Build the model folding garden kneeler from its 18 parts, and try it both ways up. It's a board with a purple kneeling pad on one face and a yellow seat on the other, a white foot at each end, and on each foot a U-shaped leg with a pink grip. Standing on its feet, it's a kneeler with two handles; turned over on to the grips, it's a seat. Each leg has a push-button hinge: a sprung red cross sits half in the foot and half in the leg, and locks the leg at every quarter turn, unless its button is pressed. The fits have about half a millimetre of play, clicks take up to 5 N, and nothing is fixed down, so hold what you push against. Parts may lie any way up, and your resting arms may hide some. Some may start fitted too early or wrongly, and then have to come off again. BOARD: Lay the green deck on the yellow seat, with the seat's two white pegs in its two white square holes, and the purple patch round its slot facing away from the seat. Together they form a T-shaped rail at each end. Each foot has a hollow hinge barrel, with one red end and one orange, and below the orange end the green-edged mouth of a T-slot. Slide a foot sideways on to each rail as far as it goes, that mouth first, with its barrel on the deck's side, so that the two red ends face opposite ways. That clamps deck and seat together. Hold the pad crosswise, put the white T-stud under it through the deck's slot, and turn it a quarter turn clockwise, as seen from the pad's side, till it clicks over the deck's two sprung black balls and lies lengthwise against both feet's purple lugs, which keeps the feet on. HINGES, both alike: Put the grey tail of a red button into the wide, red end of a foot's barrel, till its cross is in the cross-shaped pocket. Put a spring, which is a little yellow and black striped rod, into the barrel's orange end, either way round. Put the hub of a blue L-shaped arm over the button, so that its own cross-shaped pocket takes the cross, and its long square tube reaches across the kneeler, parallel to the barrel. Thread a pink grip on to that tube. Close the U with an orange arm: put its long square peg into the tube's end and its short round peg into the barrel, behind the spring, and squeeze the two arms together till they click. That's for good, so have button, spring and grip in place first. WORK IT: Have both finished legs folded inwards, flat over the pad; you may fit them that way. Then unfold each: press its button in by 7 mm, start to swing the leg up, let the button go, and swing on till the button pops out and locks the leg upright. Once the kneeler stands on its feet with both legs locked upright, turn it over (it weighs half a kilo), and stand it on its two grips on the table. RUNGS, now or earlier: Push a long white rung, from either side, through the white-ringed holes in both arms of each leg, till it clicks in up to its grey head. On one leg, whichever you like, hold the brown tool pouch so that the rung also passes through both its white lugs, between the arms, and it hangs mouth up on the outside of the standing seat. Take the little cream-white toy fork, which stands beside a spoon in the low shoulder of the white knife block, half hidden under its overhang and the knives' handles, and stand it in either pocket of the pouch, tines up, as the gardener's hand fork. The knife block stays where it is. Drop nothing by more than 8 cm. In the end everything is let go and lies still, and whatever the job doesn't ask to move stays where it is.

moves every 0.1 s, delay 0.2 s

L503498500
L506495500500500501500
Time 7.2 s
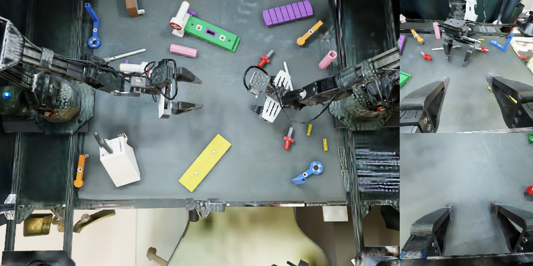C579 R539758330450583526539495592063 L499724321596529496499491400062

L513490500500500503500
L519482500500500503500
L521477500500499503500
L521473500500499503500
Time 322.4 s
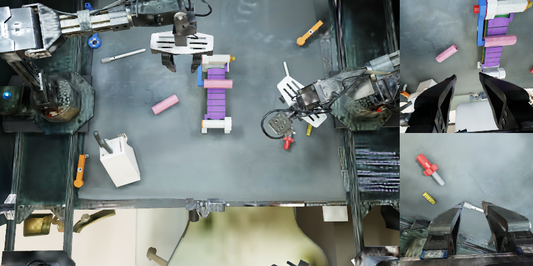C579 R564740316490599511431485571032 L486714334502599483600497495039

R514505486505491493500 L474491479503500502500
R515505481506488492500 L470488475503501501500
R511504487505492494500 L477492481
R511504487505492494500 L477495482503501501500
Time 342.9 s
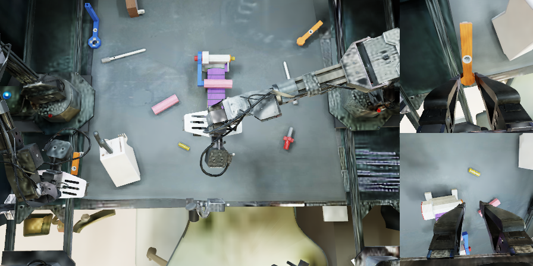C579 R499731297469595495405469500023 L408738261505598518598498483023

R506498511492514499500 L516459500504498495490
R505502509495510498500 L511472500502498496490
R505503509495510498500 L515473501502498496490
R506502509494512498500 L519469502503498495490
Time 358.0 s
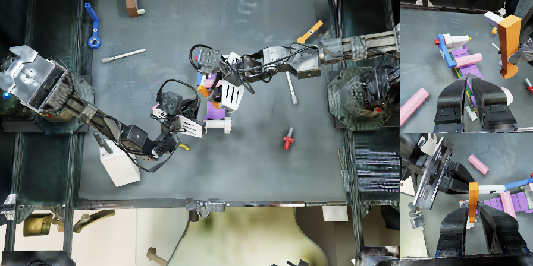C579 R503716316443581490517524596011 L496733321552543574585471456000

R507500509509484493490 L482526531503517515500
R507503510509483492490 L481527531503517515500
R508506511509483492490 L486525528503515514500
R509507512510483491490 L492522523503513513500
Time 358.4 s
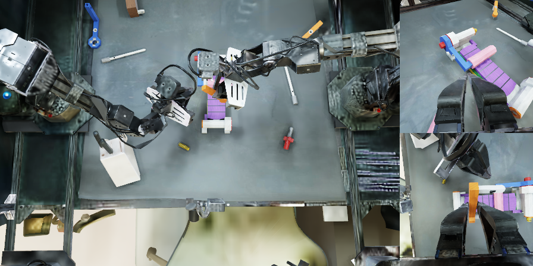C579 R507716319451586489500513599011 L490739331560550562577486437000

R510509512510483491490 L498517515502507509500
R511509513510483491490 L502513509501503505500
R512511513509483491490 L501510505501501503500
R512512514509483492490 L499510503501500503500
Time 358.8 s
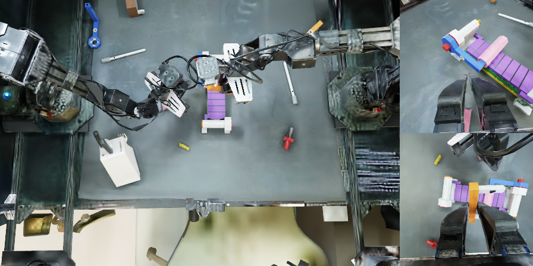C579 R512719323462592491478501598011 L489743337563555555568495427000

R513513515510483492490 L498509503501499503500
R514514516510483491490 L498510504501499503500
R516517516510484490490 L498510504501498503500
R517519516510484490490 L498510504500498502500
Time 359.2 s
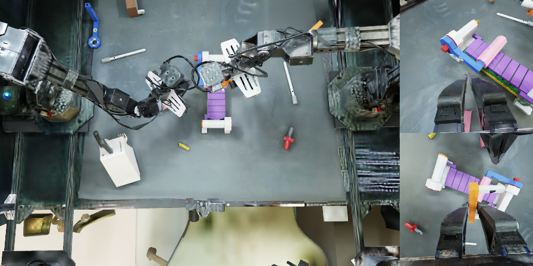C579 R517722328471596495456492590011 L490743337564555554567496426000

R518520516510483490490 L498507503
R519521516510483490490 L499503503
R519522516510483489490 L499502501
R519522515510483489490
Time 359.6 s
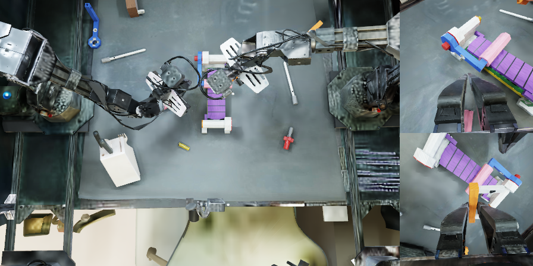C579 R522726333480598502437486576011 L489745338562556555568497426000

R519523515510483489490
R519523515511483489490
R518523514511483489490
R517523513510482489490
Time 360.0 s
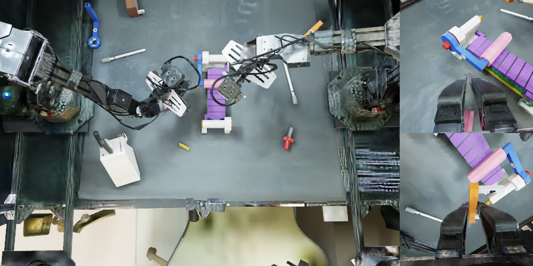C579 R528731339489599511420484558011 L489746338562556555568497427000

R516522511510481490490
R515522509510481490490
R514522508511481490490
R514522508511481489490
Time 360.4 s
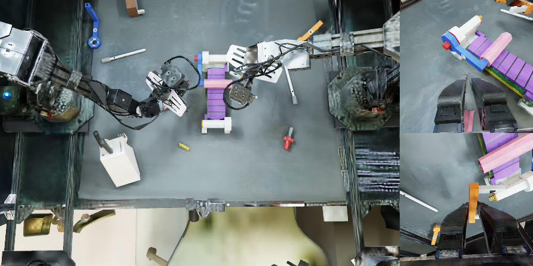C579 R534737346494597522409486538011 L489746338562556555568497427000

R513521506510482489490
R511519505509484490490
R509516503507487492490
R504514500506489493490
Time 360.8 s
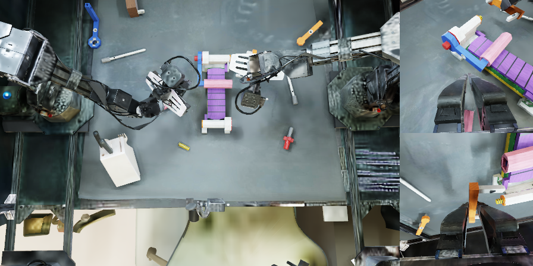C579 R538742349497594533402492516011 L489746338562556555568497427000

R500513498505491494490
R498512496504493494490
R498510495503495495490
R497506495502497496490
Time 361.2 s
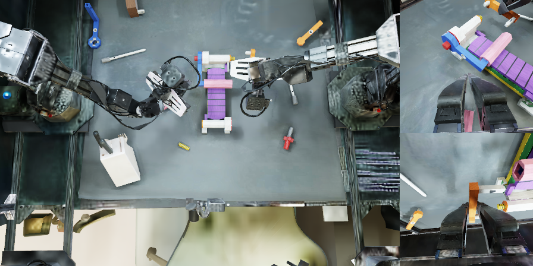C579 R538745350498592539400496504011 L489746338562556555568497427000

R495504495501498497490
R494503495
R495503496
R497503497
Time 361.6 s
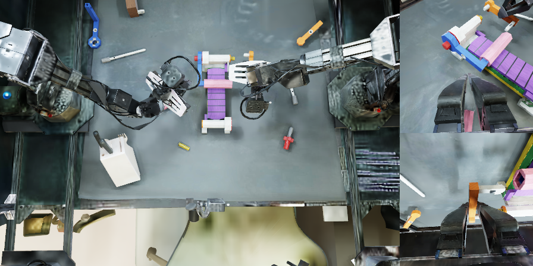C579 R537746350499591541400498502011 L489746338562557555568497427000

R499503497
R499502497
R499501497
hold
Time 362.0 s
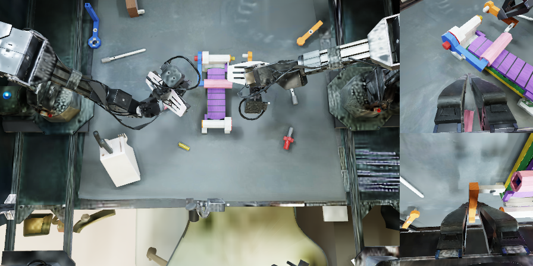C579 R536746349499591541400499501011 L489746338562557555568497427000

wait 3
R499500500 L502500500
R499500499 L505501501501500501500
R499500498501499501490 L507501500
R498500498 L508502500502500501500
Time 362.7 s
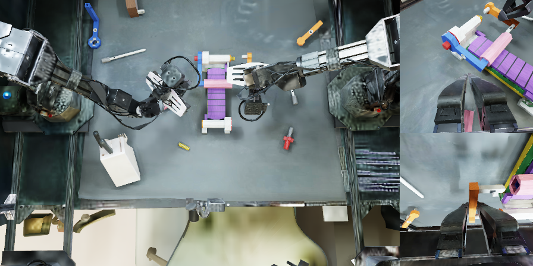C579 R536747349500591541400500500011 L489746338562557555568497427000

R498500498 L508501501
R500501498 L507501501
R499501498501500501490 L505501501
R498501498 L506500502
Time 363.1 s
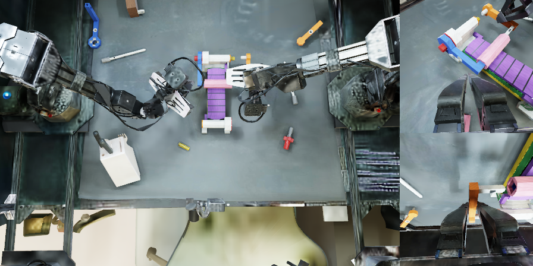C579 R536746348499591542400499499011 L492746337561556556568498427000

R497501499 L504500502
R497501500 L502501502
R497500500 L501501502
R497500500 L501501502
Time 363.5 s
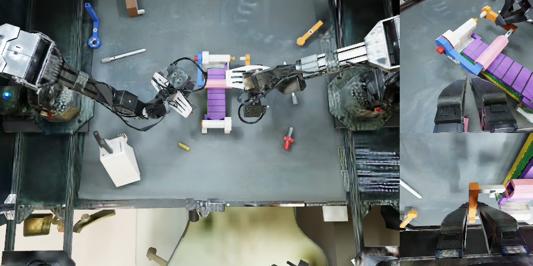C579 R535747347498590543400499498011 L493746337561556556568499427000

L501500502
L501500502
hold
hold
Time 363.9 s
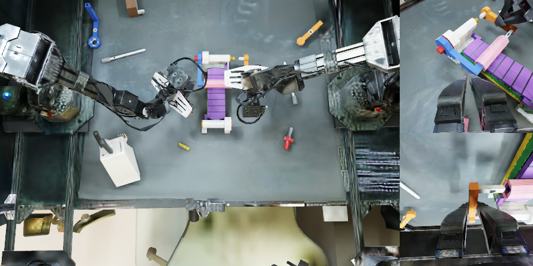C579 R534747347498590543400499498011 L493746338561556556568499427000

hold
hold
hold
R499500501
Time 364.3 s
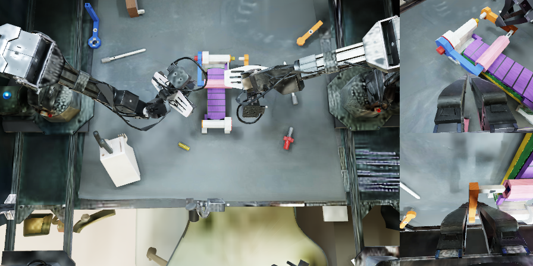C579 R534747347498590543400498499011 L493746338561556556568499427000

R497500501
R497499501
R497500501
R496500501
R496500501
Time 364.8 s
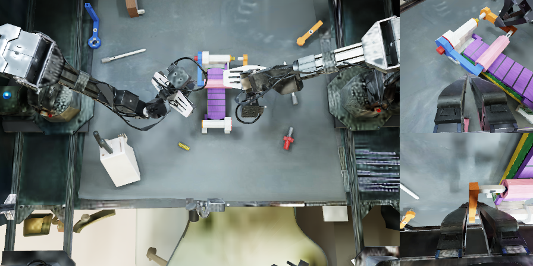C579 R533747347498590543400498499011 L493746338561556556568499427000

R495499501
R494499501
R494500501
R496500501
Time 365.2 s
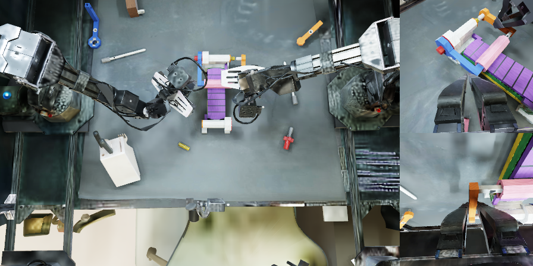C579 R531747347498590543400498499011 L493746338561556556568499427000

R497499501
R497499501
R498499501
hold
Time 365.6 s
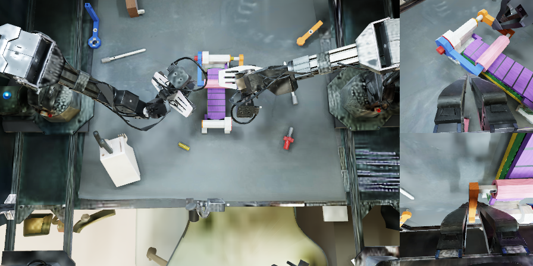C579 R530747347498590543400498499011 L493746338561556556568499427000

hold
hold
hold
hold
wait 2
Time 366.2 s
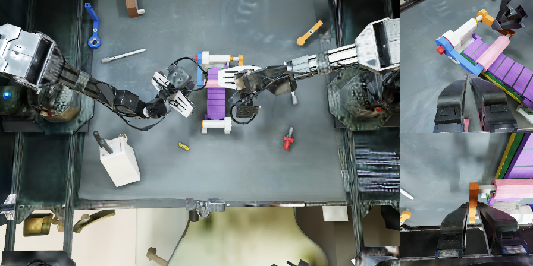C579 R530747347498590543400498499011 L493746338561556556568499427000

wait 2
R499500501
R499500501499500500490
R498500501
R498501501498500500490
R499501502
R499501502
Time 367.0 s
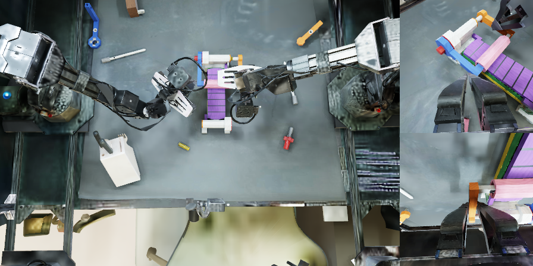C579 R529746347498591542400499498011 L493746338561556556568499427000

hold
hold
hold
hold
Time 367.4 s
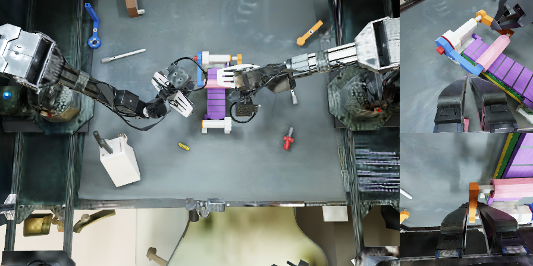C579 R529746347498591541400499498011 L493746338561556556568499427000

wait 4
R499501500
R497501500
R496501500
R495500500
R495500500
R495500500499500499490
R495499500
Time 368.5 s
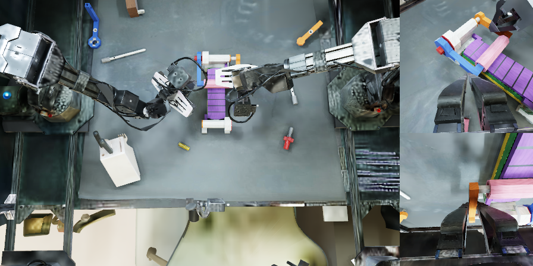C579 R527747347498591541400499498011 L493746338561556556568499427000

R495499500497500500490
R495498499495500501490
R495498500494500501490
R495498499494500501490
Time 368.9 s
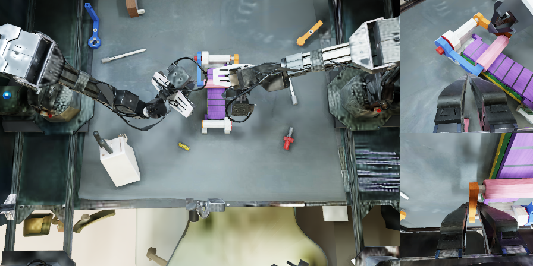C579 R526747347499592539400500498011 L493746338561556556568499427000

R493497499496500501490
R492498499
R492499499
R490498499
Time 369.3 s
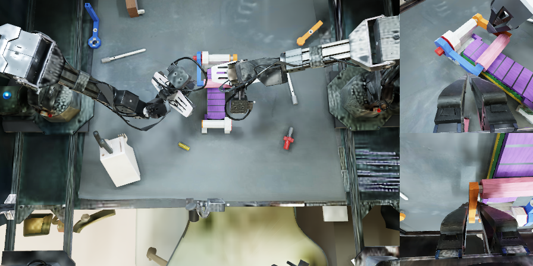C579 R525746347500594534400501498011 L493746338561556556568499427000

R490499499
R488499499
R487498498
R488498499
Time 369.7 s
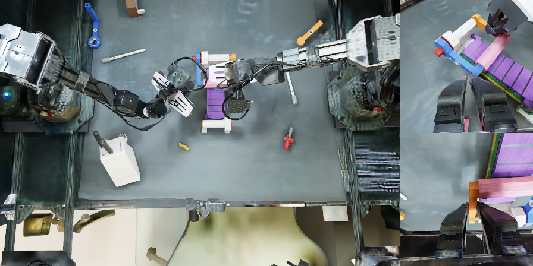C579 R524746348501594534400501499011 L493746338561556556568499427000

R489498498
R488498499499500503490
R488497498499499503490
R500500500500500500490
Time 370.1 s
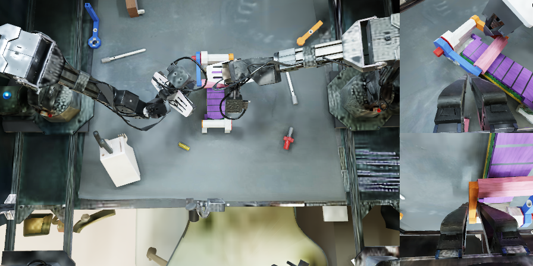C579 R523747348502594534400502499011 L493746338561556556569499427000

R500500500
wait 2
R501500499 L498500500
R502500500 L496500500
R503500499 L492499500
R503500499 L489499500
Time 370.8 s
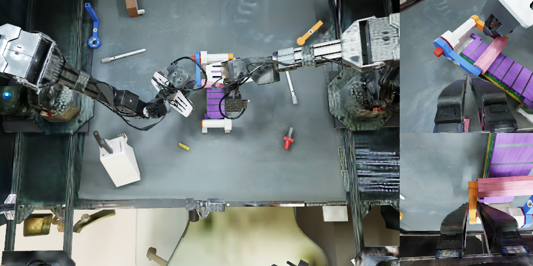C579 R522747348502594533400503499011 L493746338561556556569499427000

R503499499 L488498500
R504500499 L490498500
R504499499498500500490 L490498499
R504499499497500500490 L490499499
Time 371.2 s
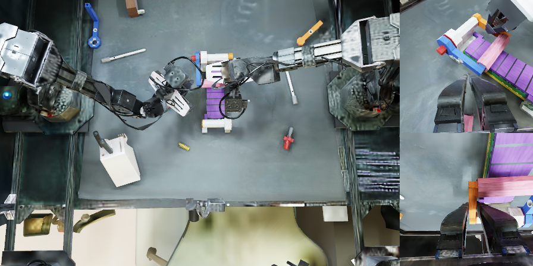C579 R522747348502594533400502499011 L491747339561556556568500427000

R504498500495500500490 L492499499
R503497499493500499490 L494499499
R503497500493501499490 L496499500
R503497499493501499490 L496498499
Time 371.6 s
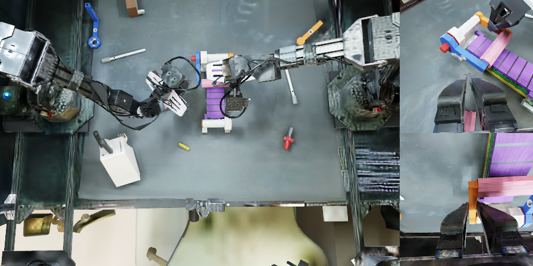C579 R523746348501595530400502498011 L489746339561556556568499427000

R502498499496501500490 L496499499
L496499499
R501500500500501500490 L498499499
R501500500502501500490 L498500499
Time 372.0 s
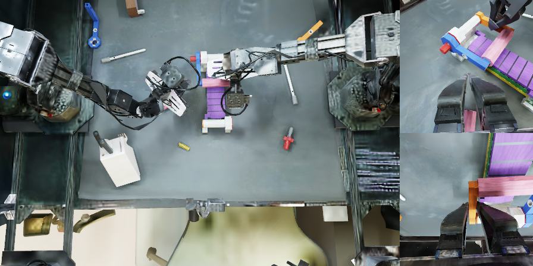C579 R523746348501597525400502498011 L488746339561556556568499427000

hold
R502500499
R502500498
R502500499
